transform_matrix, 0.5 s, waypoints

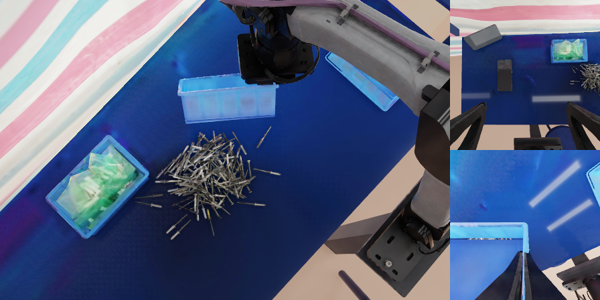R 328 -217 138, -8 8 -99, -67 -74 -1, 2. L 273 274 318, 48 0 -88, -2 -100 -1, 90. Camera 196 29 959, 13 -14 -98, -73 -68 0
right matrix: 0.735 -0.673 -0.084 0.328 -0.668 -0.740 0.085 -0.217 -0.119 -0.006 -0.993 0.138; gripper: 0.002
left matrix: 0.876 -0.018 0.483 0.273 -0.022 -1.000 0.003 0.274 0.483 -0.013 -0.876 0.318; gripper: 0.090

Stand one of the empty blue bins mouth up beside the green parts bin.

right matrix: 0.848 -0.460 0.264 0.363 -0.442 -0.888 -0.127 -0.196 0.293 -0.009 -0.956 0.138; gripper: 0.000
